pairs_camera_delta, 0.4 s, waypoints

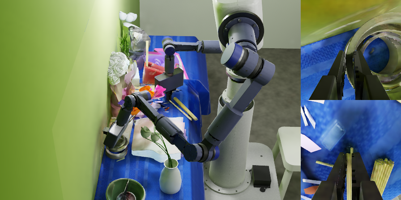R 93 -10 2494, 1 79 61, 83 -34 43, 5. L -170 193 2143, -31 66 68, 37 -57 73, 7. Camera 1552, 0 -79 -62

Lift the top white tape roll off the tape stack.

R: position x=-8 y=-144 z=-62 rotation rx=+14.5 ry=-19.4 rz=+4.6 grip=-2 | L: position x=+24 y=-96 z=-123 rotation rx=+2.5 ry=-0.2 rz=+6.0 grip=-7
